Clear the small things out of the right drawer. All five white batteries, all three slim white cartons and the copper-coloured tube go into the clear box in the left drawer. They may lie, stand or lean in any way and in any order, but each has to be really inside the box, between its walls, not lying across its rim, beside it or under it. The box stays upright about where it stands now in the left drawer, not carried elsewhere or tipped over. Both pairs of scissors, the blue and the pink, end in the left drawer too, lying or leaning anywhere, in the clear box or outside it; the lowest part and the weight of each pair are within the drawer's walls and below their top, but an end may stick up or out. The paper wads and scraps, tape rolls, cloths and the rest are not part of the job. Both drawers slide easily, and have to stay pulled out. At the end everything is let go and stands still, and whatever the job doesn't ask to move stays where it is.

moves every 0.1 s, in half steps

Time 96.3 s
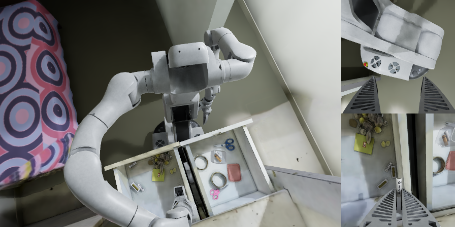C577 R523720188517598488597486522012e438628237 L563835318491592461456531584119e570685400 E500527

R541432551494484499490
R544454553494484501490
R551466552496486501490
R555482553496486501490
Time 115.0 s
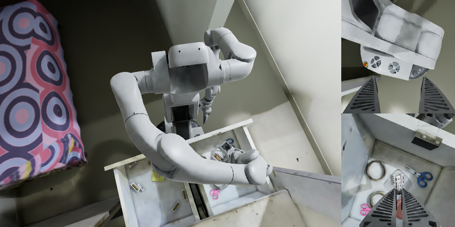C577 R575732241500600501576499565013e497627242 L563835318491592461456531584119e570685400 E500527

hold
R496528501500498502490
R491554503500494502490
R489564504
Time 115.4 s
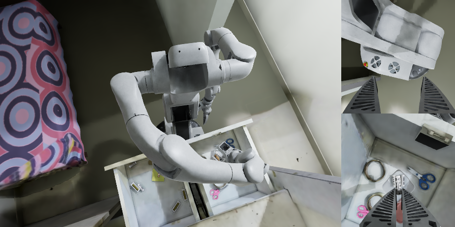C577 R574738241500600501574500567013e497630242 L563835318491592461456531584119e570685400 E500527

R491556505e492546489
R493546503e490546488
R495528505
R495522503
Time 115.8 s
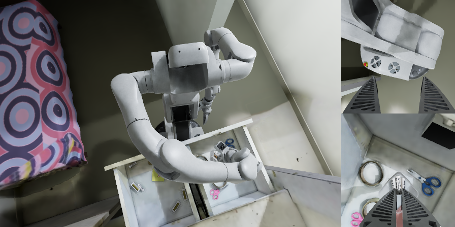C577 R573746243500600501574500568013e497637241 L563835318491592461456531584119e570685400 E500527

R496522499
R494522501
R492520499e491524495
R494518497e491524495
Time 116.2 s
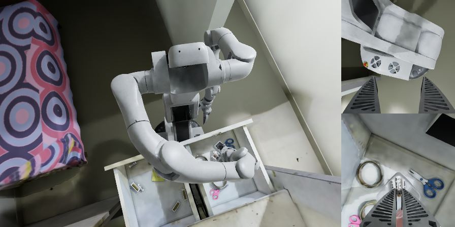C577 R573750243500600501573500568013e496640240 L563835318491592461456531584119e570685400 E500527

R496516501
R496512499
R496512497
R496514497
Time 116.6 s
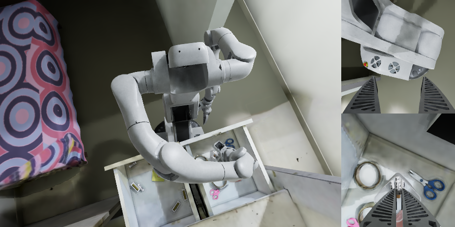C577 R573752243500600501573499568013e496642240 L563835318491592461456531584119e570685400 E500527

R494512497
R494506497
R497504495e494510497
R497504495e494510497
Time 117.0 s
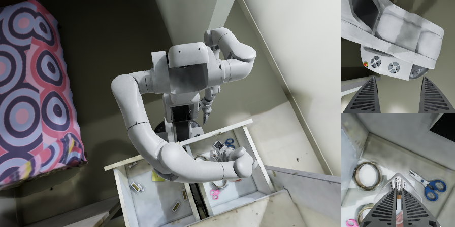C577 R573753244500600501573500568013e496643240 L563835318491592461456531584119e570685400 E500527

R496502497
R497500495
R499500496
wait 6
R500500500500500500514
